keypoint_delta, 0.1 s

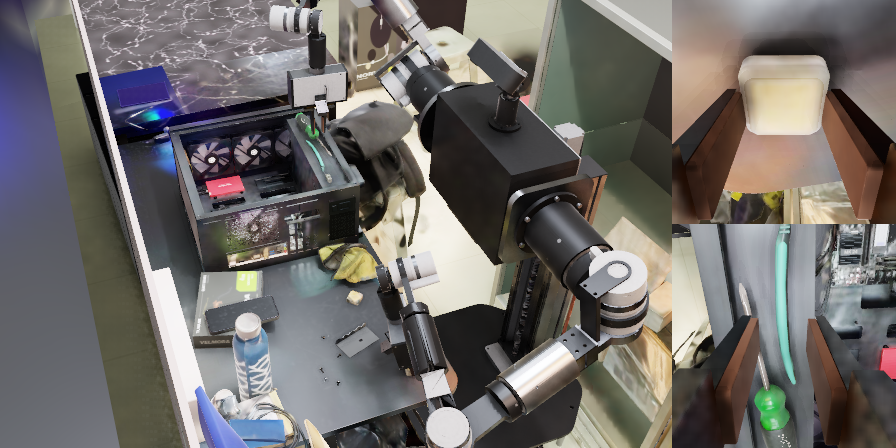R -45 1092 1610, -1 100 0, -96 -1 -27, 20. L 174 1367 1072, 27 96 2, -7 0 100, 32. Camera 1392, 0 66 75, 100 0 0

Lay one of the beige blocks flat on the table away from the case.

R500500500495500499504501501 L500502500502500468498500532
